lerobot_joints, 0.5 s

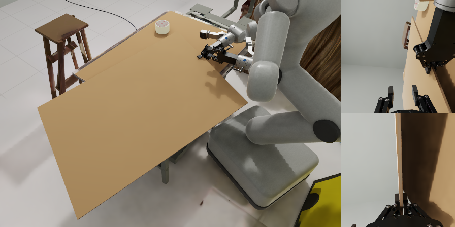R joints 31 2 -72 -68 111 30 6, 279 302 82, -6 98 -17, 6 -16 -98, 5. L joints 55 44 35 -130 22 52 74, 210 296 155, 90 42 -8, 2 -21 -98, 35. Camera -532 996 913, 54 -34 -77, -54 -84 0
{"right_j1.pos": 30.7, "right_j2.pos": 2.0, "right_j3.pos": -72.3, "right_j4.pos": -67.9, "right_j5.pos": 110.6, "right_j6.pos": 29.6, "right_j7.pos": 6.1, "right_grip.pos": 7, "left_j1.pos": 55.1, "left_j2.pos": 44.1, "left_j3.pos": 35.0, "left_j4.pos": -129.9, "left_j5.pos": 21.7, "left_j6.pos": 52.1, "left_j7.pos": 73.9, "left_grip.pos": 50}

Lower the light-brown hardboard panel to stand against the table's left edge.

{"right_j1.pos": 30.7, "right_j2.pos": 2.0, "right_j3.pos": -72.3, "right_j4.pos": -67.9, "right_j5.pos": 110.6, "right_j6.pos": 29.6, "right_j7.pos": 6.1, "right_grip.pos": 1, "left_j1.pos": 59.4, "left_j2.pos": 36.8, "left_j3.pos": 34.8, "left_j4.pos": -125.2, "left_j5.pos": 31.8, "left_j6.pos": 48.6, "left_j7.pos": 73.2, "left_grip.pos": 51}
